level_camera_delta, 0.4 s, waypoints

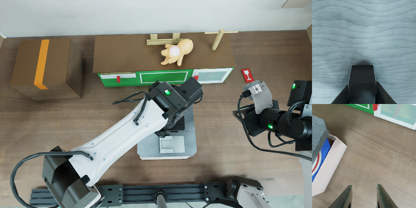R 257 541 177, -33 82 47, 89 10 44, 21. L 35 612 150, 4 100 2, 100 -4 3, 20. Camera 791, 0 94 35, 100 0 0

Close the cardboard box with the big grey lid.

R519519494498496487501 L499524499498500504489
